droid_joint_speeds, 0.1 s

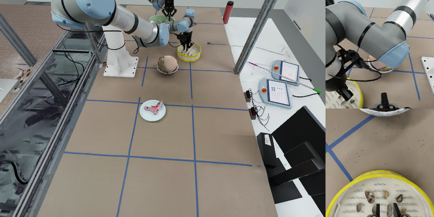R joints 31 -3 27 -73 111 193, 550 178 80, 1 1 -100, -81 58 0, 27. L joints -51 -96 -113 -152 -137 -4, 394 252 297, 5 -71 -71, -100 -7 0, 0. Camera 422 -1139 995, -3 58 -82, 100 6 0

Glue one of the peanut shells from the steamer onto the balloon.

[-0.01, -0.03, 0.00, 0.05, -0.01, 0.01, 0.74, 0.00, 0.00, 0.00, 0.00, 0.00, 0.00, 1.00]
